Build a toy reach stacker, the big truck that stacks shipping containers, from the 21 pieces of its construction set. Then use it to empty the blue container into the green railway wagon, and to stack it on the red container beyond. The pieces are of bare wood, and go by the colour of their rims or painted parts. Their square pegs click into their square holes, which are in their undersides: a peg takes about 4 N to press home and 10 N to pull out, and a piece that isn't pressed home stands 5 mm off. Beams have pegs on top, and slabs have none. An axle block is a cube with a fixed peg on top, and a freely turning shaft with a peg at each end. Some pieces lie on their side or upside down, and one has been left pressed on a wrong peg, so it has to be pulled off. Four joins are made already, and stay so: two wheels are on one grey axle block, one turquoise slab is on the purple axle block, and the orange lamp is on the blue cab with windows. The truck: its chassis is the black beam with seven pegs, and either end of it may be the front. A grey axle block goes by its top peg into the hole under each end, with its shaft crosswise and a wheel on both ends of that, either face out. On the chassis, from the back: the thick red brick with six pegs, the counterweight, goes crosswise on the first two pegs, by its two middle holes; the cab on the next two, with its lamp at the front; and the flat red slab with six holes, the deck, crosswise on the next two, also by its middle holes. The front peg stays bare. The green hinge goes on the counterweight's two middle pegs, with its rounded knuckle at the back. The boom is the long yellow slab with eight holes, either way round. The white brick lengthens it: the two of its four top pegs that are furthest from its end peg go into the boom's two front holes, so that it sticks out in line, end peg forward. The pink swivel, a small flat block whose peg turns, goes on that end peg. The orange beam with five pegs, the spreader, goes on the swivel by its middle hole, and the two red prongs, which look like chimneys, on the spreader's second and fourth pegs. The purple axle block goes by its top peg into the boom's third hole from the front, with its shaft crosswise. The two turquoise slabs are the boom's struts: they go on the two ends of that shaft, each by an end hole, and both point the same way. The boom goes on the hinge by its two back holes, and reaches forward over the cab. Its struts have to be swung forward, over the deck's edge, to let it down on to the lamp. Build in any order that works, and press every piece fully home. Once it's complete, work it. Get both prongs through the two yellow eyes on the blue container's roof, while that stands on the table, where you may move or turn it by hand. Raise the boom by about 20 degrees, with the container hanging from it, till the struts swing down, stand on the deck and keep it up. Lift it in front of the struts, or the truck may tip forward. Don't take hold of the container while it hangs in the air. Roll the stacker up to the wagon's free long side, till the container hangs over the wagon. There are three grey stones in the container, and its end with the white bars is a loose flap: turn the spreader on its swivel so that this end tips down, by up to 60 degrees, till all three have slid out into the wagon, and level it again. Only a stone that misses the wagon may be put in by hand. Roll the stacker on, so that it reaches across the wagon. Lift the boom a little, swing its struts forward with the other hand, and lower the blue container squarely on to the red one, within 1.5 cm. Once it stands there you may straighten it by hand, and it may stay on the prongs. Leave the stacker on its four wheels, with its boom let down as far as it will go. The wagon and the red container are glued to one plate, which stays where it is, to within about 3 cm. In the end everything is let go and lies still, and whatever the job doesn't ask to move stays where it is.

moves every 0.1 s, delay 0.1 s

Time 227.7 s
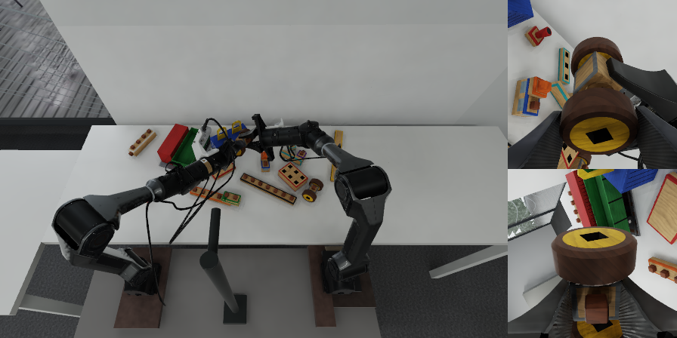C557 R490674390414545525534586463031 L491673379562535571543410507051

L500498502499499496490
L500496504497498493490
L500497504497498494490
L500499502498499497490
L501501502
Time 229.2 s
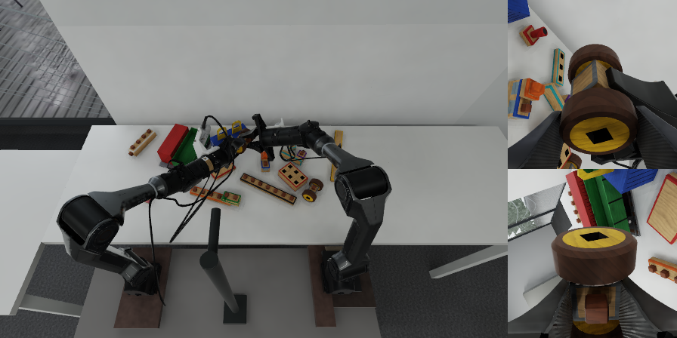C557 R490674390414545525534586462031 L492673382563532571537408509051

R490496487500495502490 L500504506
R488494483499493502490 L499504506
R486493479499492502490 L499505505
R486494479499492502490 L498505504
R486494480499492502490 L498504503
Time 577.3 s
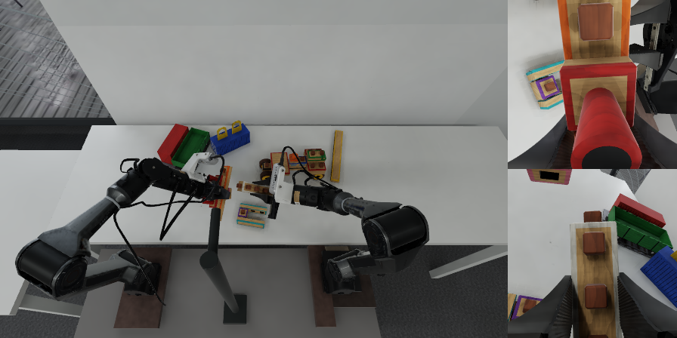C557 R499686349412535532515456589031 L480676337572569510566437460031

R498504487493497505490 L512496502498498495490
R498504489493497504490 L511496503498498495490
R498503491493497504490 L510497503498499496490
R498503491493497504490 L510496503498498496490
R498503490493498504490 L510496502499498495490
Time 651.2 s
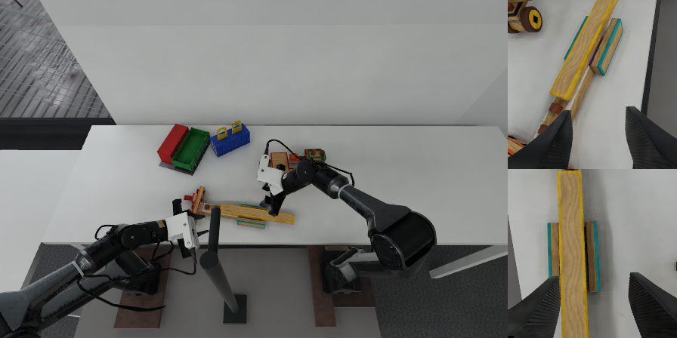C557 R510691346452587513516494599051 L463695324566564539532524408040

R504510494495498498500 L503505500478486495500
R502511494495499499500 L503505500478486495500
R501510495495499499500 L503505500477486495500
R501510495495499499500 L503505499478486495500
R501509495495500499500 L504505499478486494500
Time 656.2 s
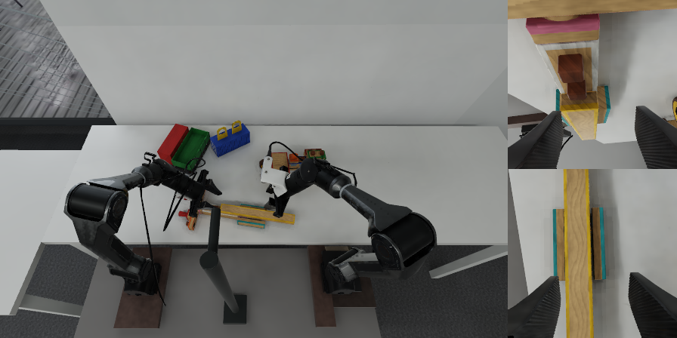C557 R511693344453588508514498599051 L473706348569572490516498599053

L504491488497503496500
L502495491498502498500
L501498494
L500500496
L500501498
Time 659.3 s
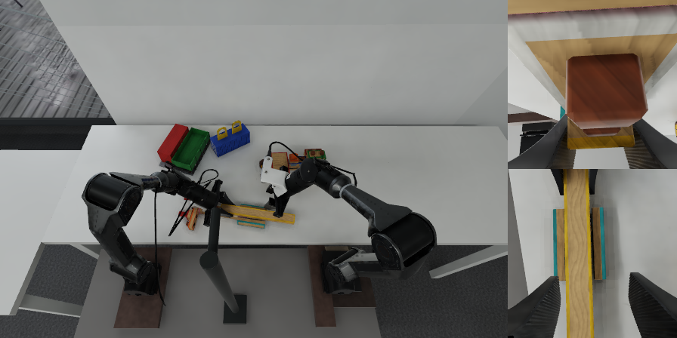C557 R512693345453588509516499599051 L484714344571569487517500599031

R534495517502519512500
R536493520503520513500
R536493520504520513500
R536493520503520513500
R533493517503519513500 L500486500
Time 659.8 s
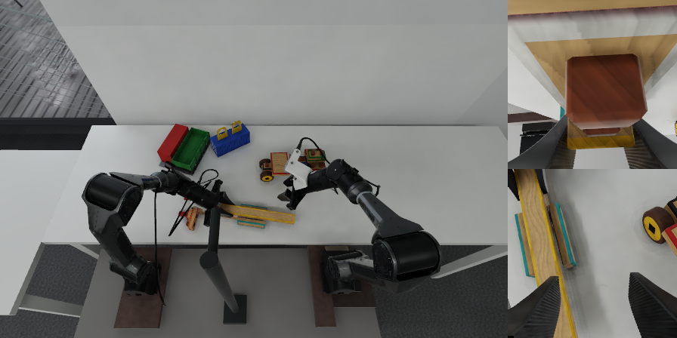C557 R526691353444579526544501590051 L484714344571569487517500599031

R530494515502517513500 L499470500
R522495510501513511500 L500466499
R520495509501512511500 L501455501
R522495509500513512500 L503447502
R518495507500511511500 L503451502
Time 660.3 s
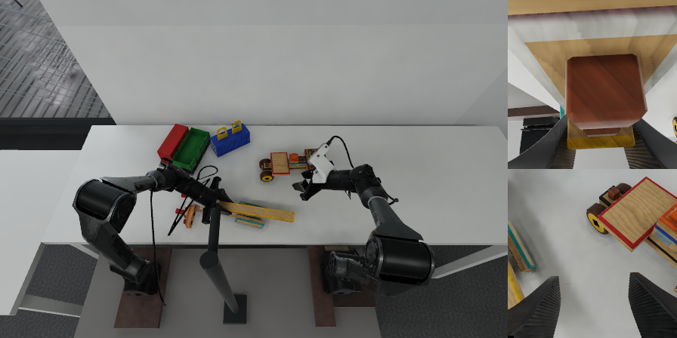C557 R539688361443570544564504577051 L483705344570570487517502599031

R518495507500511511500 L505457514501498497490
R518497508500512512500 L507462526501496497490
R517497508499511512500 L508465532501495497490
R517497508500511513500 L508469537501493496490
R517496508500511514500 L509473540501493496490
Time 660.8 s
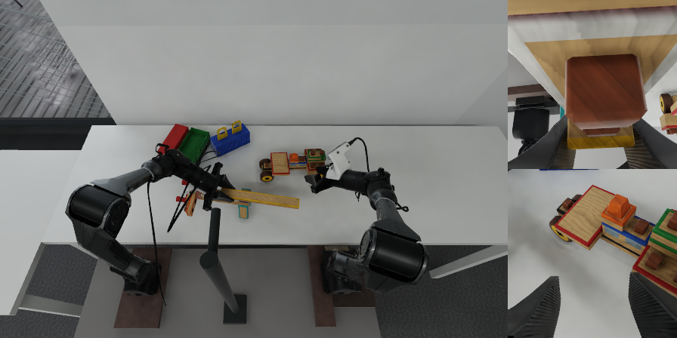C557 R550687367446563556577510563051 L486694352571569488515502599031

R517495509501511514500 L510474542501493496490
R516495509501511514500 L510473544502492496490
R516494509501511514500 L510472545502492495490
R516494509501511514500 L510471544503492495490
R516496508500511513500 L510469544503492495490
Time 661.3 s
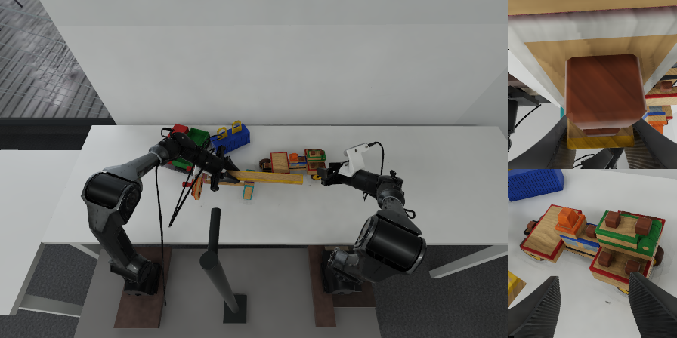C557 R560686372452557567586519547051 L490691368574567492508503600031

R517497508500512513500 L510467545503492495490
R517498507500512513500 L510465545504491495490
R522506505495514511500 L508477539504492495490
R525514502491516510500 L507488532504493495490
R522523494486514507493 L504487522504495496490
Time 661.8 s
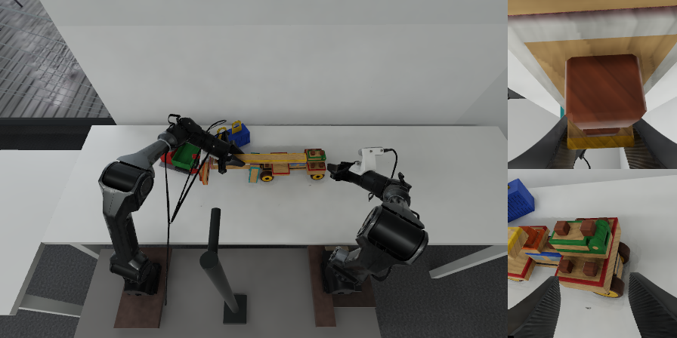C557 R571689375461556573592530526051 L494692382575566495502505600031

R519529489483511504493 L503479516506495496490
R509521489488506503500 L502471514507494495490
R509522486487505500500 L502469514507494495490
R511525482486505498500 L501469514507494495490
R508521484488504498500 L502469514507494495490
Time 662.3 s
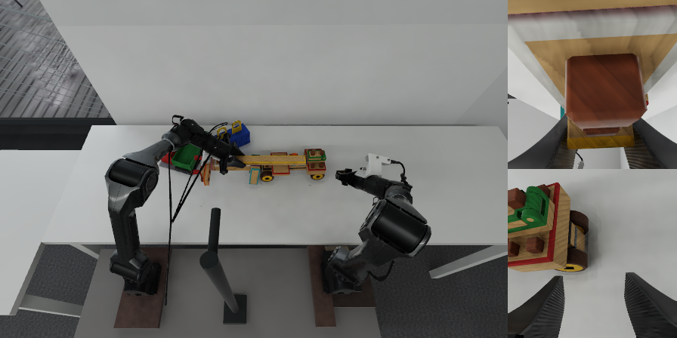C557 R580700371472571565595532506045 L494695383574566494503506600031

R511523482487505497492 L501471513507494496490
R515526479485506495492 L500476511506495497490
R512522481488505496500 L500487505503498498490
R516522480487506494494 L500497499
R521523478487507492495 L500502498
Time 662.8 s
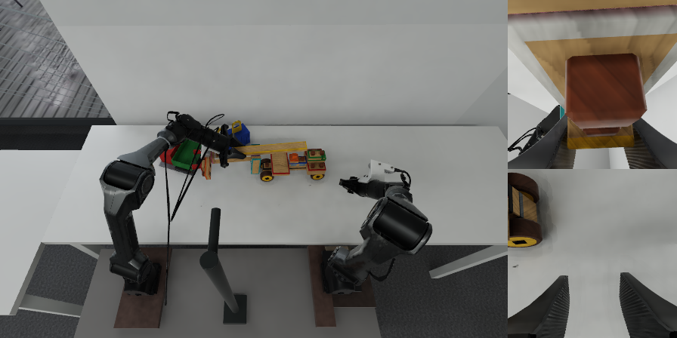C557 R587708365484582555597524493035 L494687387577563503496500600031

R518519481489506493500 L501502497
R523518481490507491494 L501502497
R530518480489508488494 L501502498
R525515483491507490500 L501501498
R531511484493508486493 L501501498
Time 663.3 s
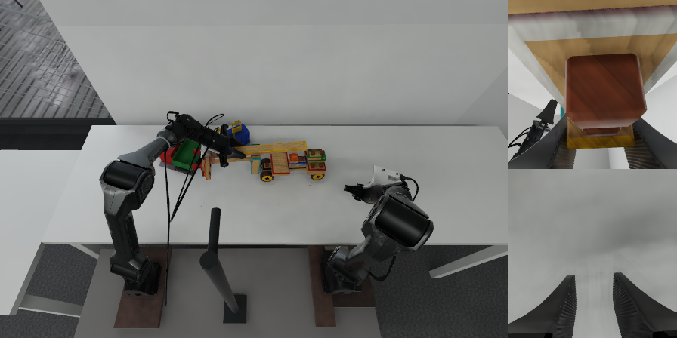C557 R597715359499590543598510480028 L494687387577563503496500600031

R537509485495508483494 L500501498
R531507488496506486500 L500501498
R535502494499506483493 L500501498
R540497498502506480493
R543490507507505477490
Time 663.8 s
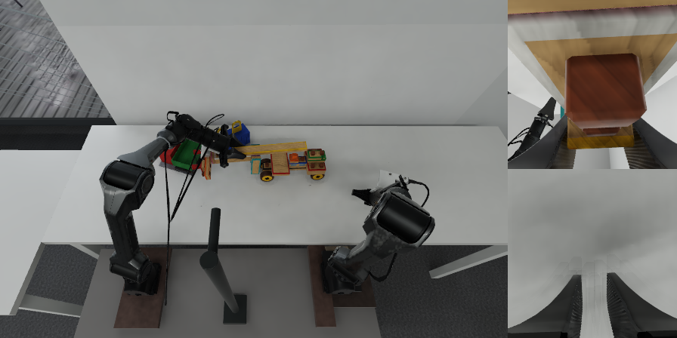C557 R609717356520590538595492469016 L494687387577563503496500600031

R541484515511502476493
R531480523514499479489
R519482520513496485492
R512479526516493487500
R500476534520489491500
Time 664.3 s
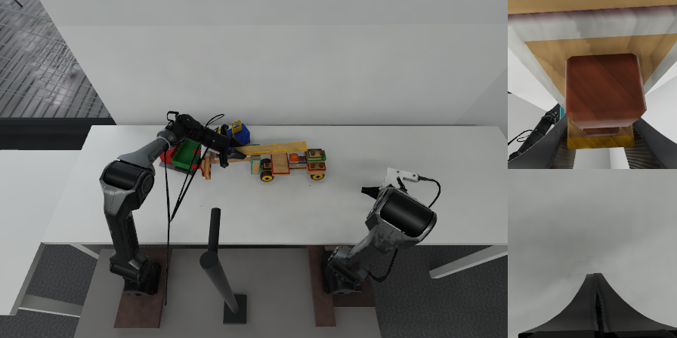C557 R620714361539579548591477464000 L494687387577563502497500600031

R493473541523485492500
R481472542524483497500
R472473540523481500500
R464476535522480505500
R457477532521479508500
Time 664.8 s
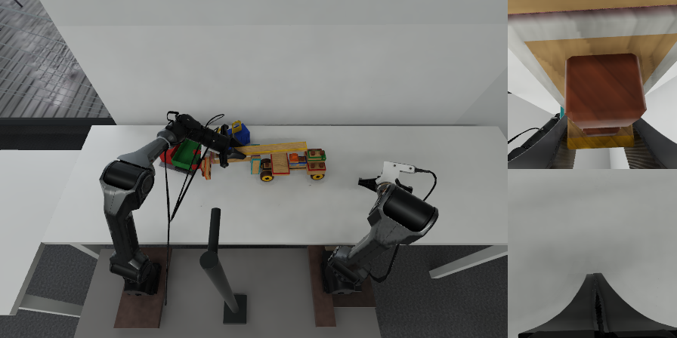C557 R615708375530564570595484474000 L494687387577563502497500600031

R452479526518478511500
R449480521516478512500
R446482515514478514500
R444484510512478516500
R443485504510478518500
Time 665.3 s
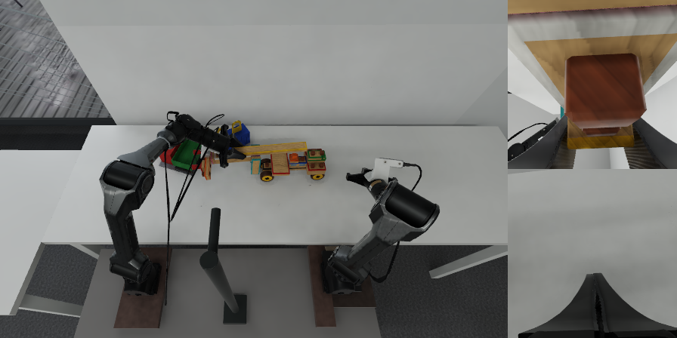C557 R598705382502556583600504495000 L494687387577563502497500600031

R442485500508478519500
R443486494506479519500
R448487491504481518500
R458488492503484515500
R463490496503487513500
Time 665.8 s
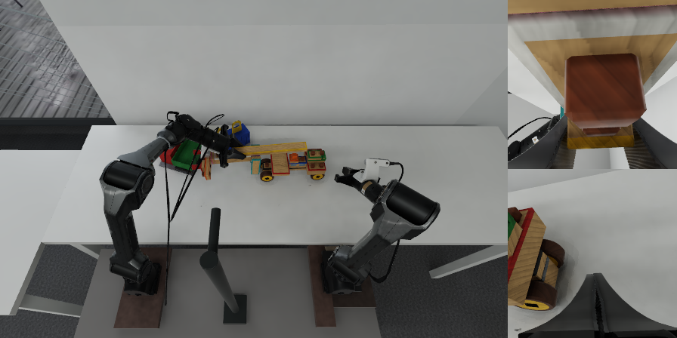C557 R580703381473551581595525516000 L494687387577563502497500600031

R466492498503489511500
R469491500504490510500
R474490501504491508500
R478490503505493507500
R481490505505494505500
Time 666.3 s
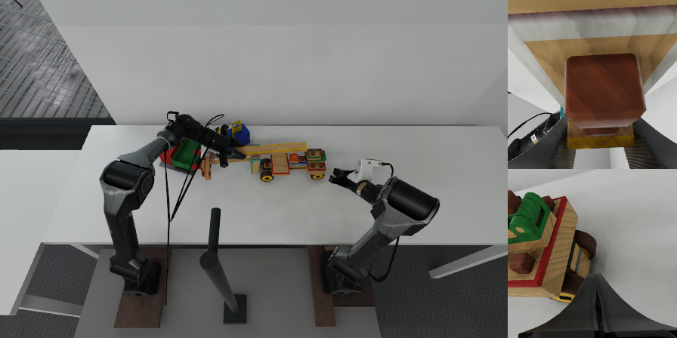C557 R574705381464551578592534521000 L494687387577563502497500600031

R483490507506495504500
R485489509506496504500
R487489510507496503500
R487489510507496503500
R489488507506496502500
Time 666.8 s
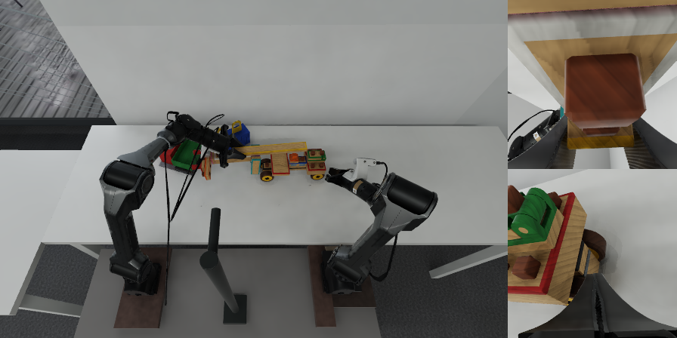C557 R571707383461550577591535522000 L494687387577563502497500600031

R490487505506497502500
R491487503506497502500
R492486502506497502500
R491487502506496502500
R491487501506496502500
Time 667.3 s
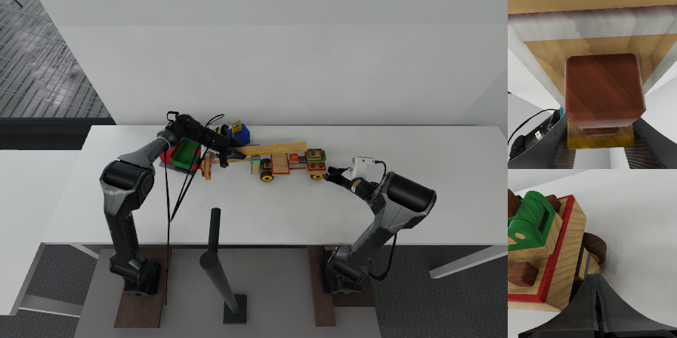C557 R570707384462550578591535522000 L494687387577563502497500600031

R492487501506496502500
R493490501505497502500
R496493500503498501500
R498496500
R499498499
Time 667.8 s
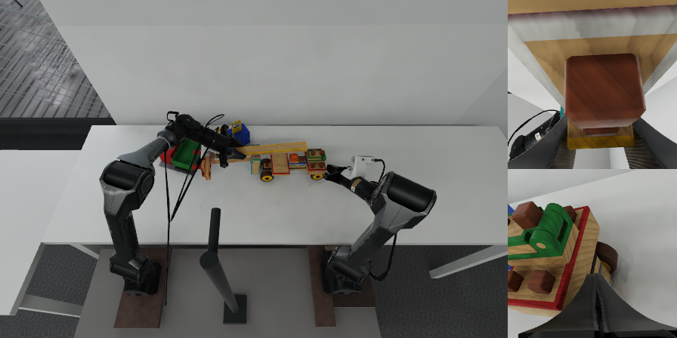C557 R569704385458545579590536527000 L494687387577563502497500600031

hold
hold
hold
hold
hold
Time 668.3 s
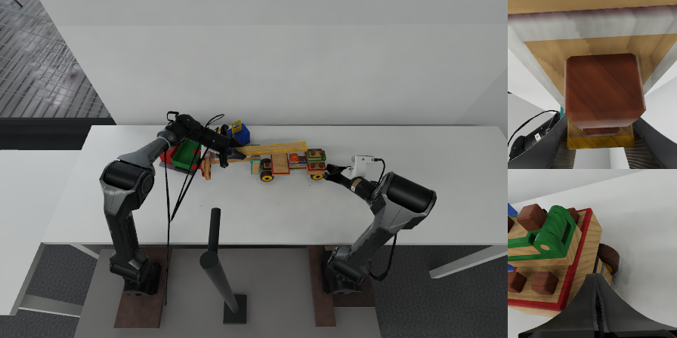C557 R568703385458545579589535527000 L494687387577563502497500600031

L511503500
L522506501500501499490
L529508502
L530507506
L520503509501497498490
L517499510501497498490
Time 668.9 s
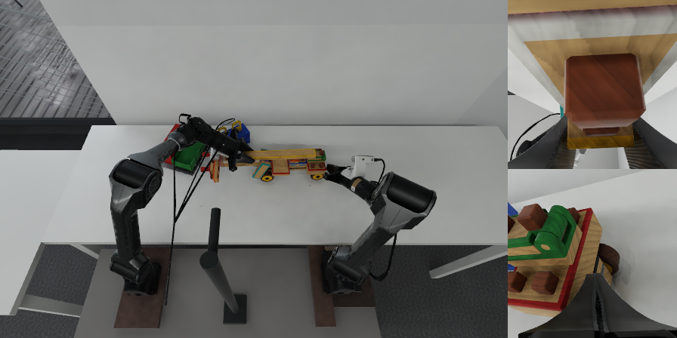C557 R568703385458545579589535527000 L504691384577564498501501600031

L517497510501497498490
L515496509501497499490
L514496508501496499490
L513496509502496499490
L511497509502497499490
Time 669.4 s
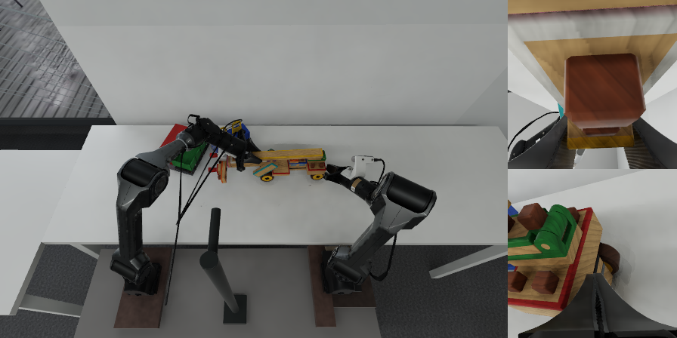C557 R568703385458545579589536527000 L509691385578563498500502600031

L511497509502497499490
L510496509502497499490
L510494509503497499490
L509494509503497499490
L506494509503497500490
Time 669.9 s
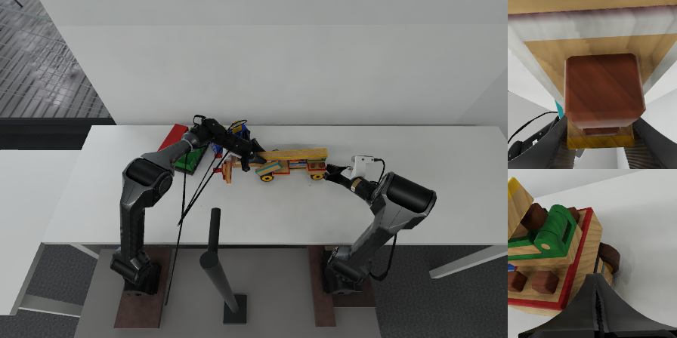C557 R568703385458545579589536527000 L513692385578563498501503600031

L503495509502497500490
L501495509502497500490
L501495508503497499490
L501495508503497499490
L500495508503497499490
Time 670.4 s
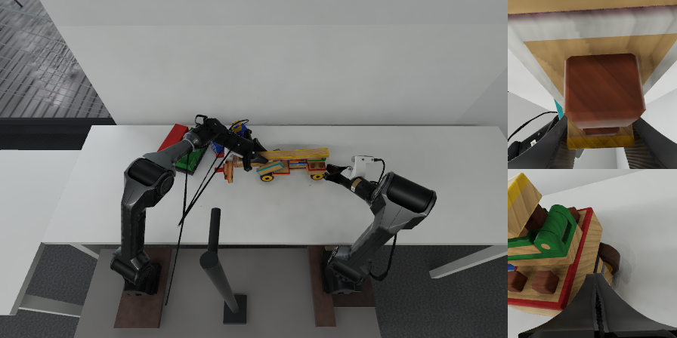C557 R568703385458545579589536527000 L514692385578563498500503600031

L500495507502497499490
L501496505
L501496503
L501496502
L501496501
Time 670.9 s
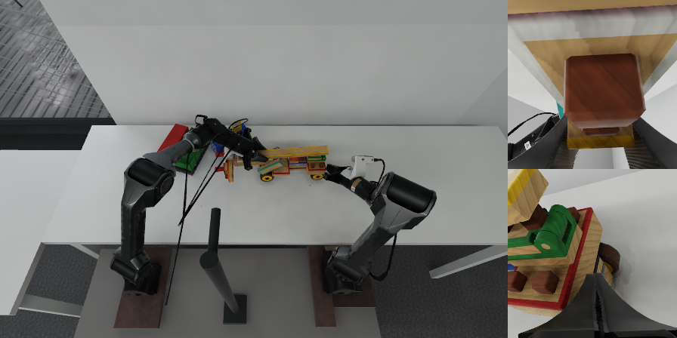C557 R568703385458545579589536527000 L514692387578563501498501600031

L500497500
L500498500
hold
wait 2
L498496499501500502490
L497494499501500505490
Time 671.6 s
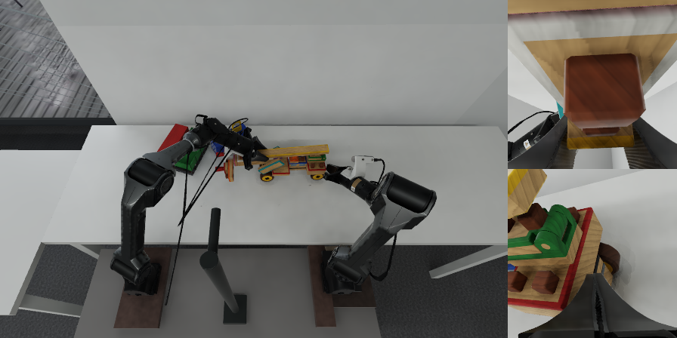C557 R568703385458545579589536527000 L514691387578563502497501600031

L498495499501500506490
L498498499500501506490
L499501498500501505490
L498501498500501505490
L498503498500501504490
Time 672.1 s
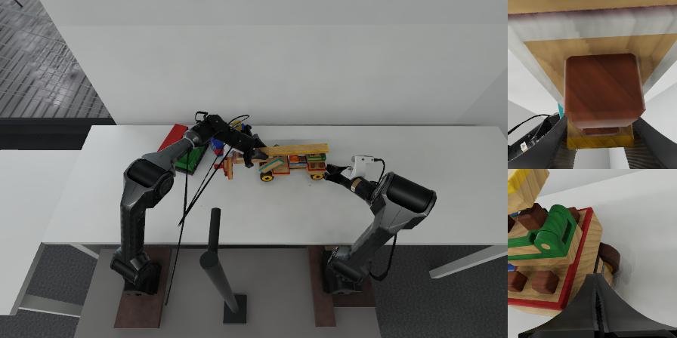C557 R568703385458545579589536527000 L513689388574567503496500600031

L498503498500502503490
L498503498500502502490
L499502498
L499503499
L499502499
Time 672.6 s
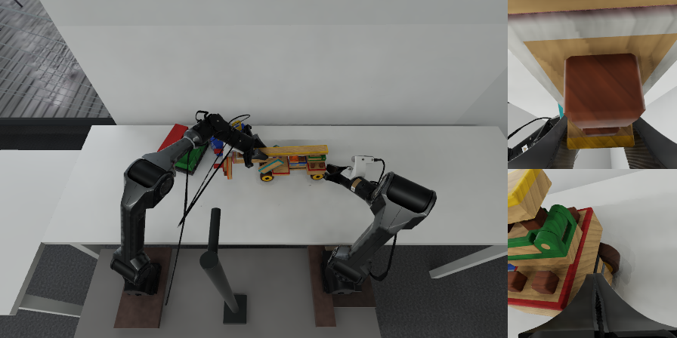C557 R568703385458545579589536527000 L513689387573568502497500600031

L500502500
hold
hold
hold
hold
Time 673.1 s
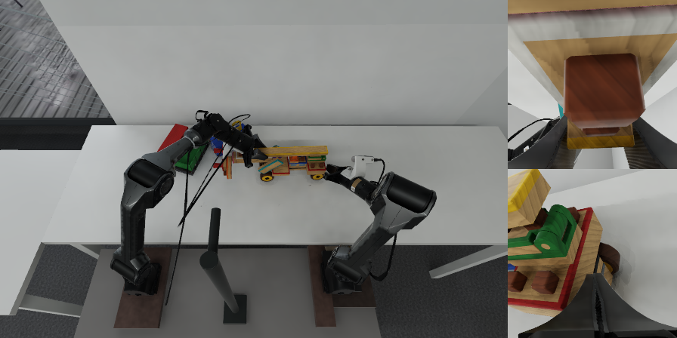C557 R568703385458545579589536527000 L513689387573569502498500600031

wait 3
L500502500500500498490
L500501501500499496490
L500501500500500497490
L499501500500500500490
L499499500
L500498499500499502490
L500498501
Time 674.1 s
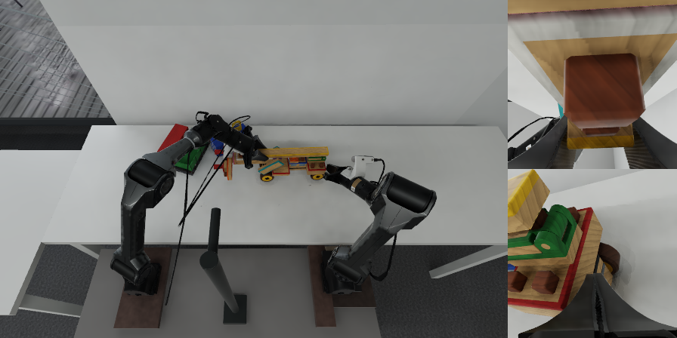C557 R568703385458545579589536527000 L514690387574568501498501600031

L501499501
L500499502
L499500503
L499500503
L498500503
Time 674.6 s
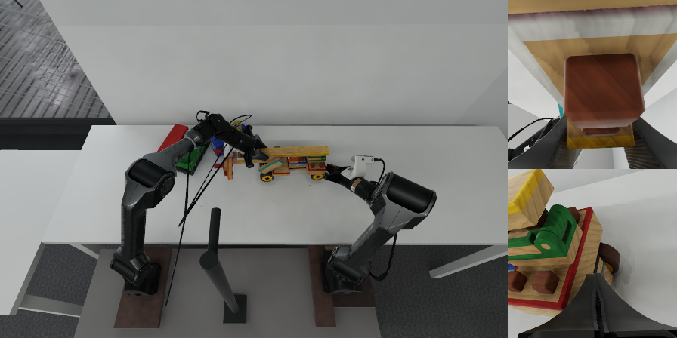C557 R568703385458545579589536527000 L514689387573568501498500600031

L496500502
L495500501
L495500501
L495500501
L496500499
L496500498
L497500498
L497501498
L498501499
L499500500
L498501500
L497501500
L497501500
L497501500
L497501500
L497501501
L497501501
L497501500
L498501500
hold
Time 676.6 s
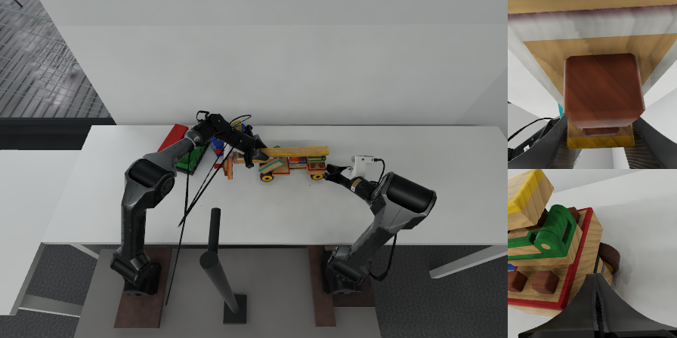C557 R568703385458545579589536527000 L514689387573568501498500600031

hold
hold
L500501500500500498490
L500502501500499494490
L500502501500499495490
L500500502500499496490
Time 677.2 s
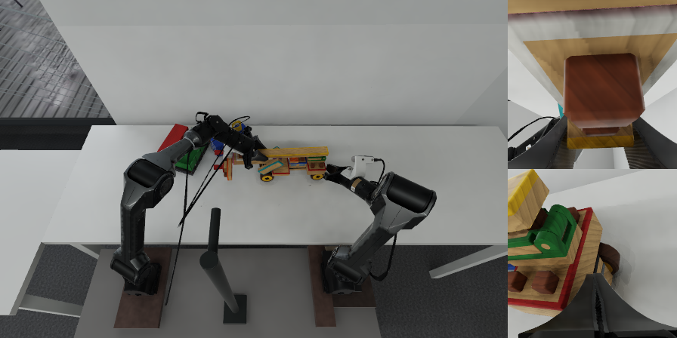C557 R568703385458545579589536527000 L513691387575566501498500600031

L500496502
L500496502
L501495502500499500490
L501494502500499501490
L501494502500499502490
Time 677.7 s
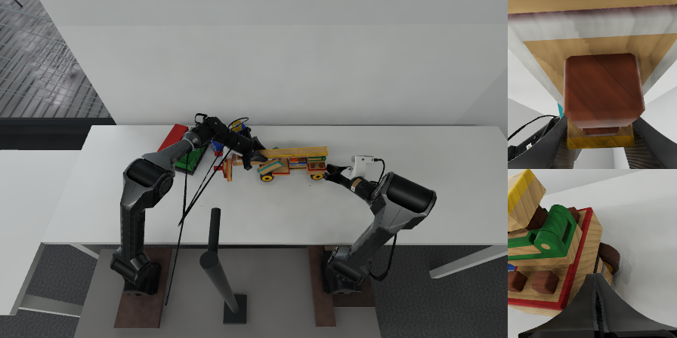C557 R568703385458545579589536527000 L513691387576566501498500600031

L500495503
L502495502500499503490
L504496501500500503490
L504496502
L502498503
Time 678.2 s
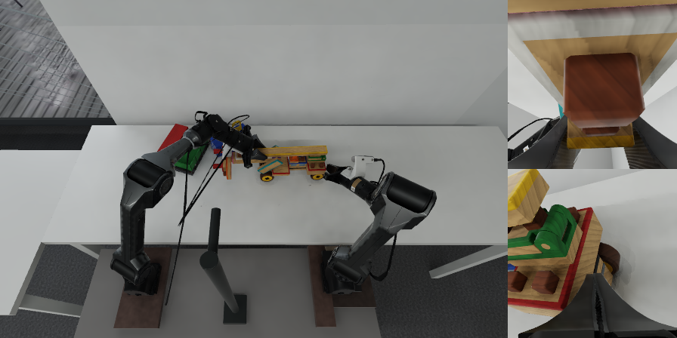C557 R568703385458545579589536527000 L513689388573568502498500600031

L501499503
L500499503
L499500503
L498500503500499500490
L499500501
L499500499
L499500498
L500500497
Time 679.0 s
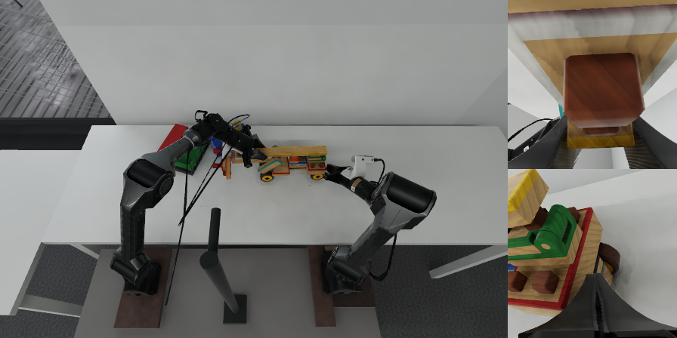C557 R568703385458545579589536527000 L512689387573569502497500600031

L502500499
L503500500
L504500500
L505500500
L506500502
L506500503
L504500502
L501501501
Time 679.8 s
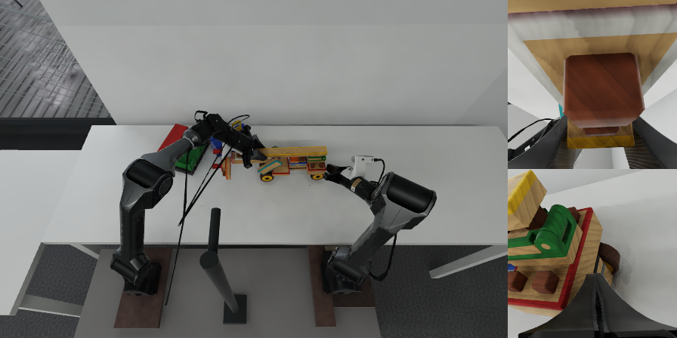C557 R568703385458545579589536527000 L512689387573569502498500600031

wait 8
L501501502500500497490
L502502503501500493490
L502501503501500494490
L503499502500500496490
L502497503
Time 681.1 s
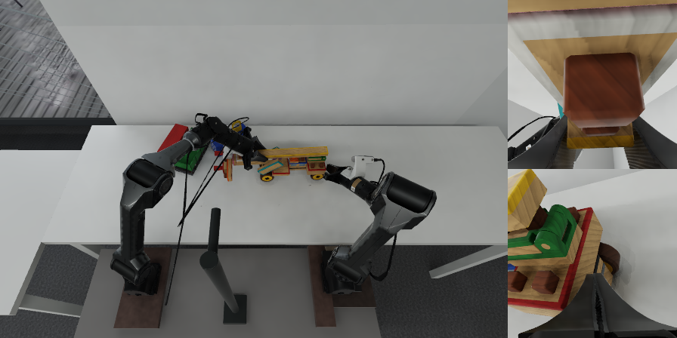C557 R568703385458545579589536527000 L513691387576566502498500600031

L502496503
L502495503500500500490
L501495503500500501490
L500494502499500502490
L500495501
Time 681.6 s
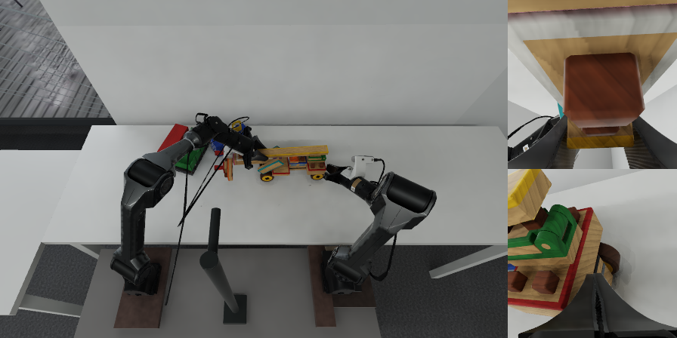C557 R568703385458545579589536527000 L513691388575566502497500600031

L501495502499500503490
L502495503500500503490
L500496502
L498498502
L497499501
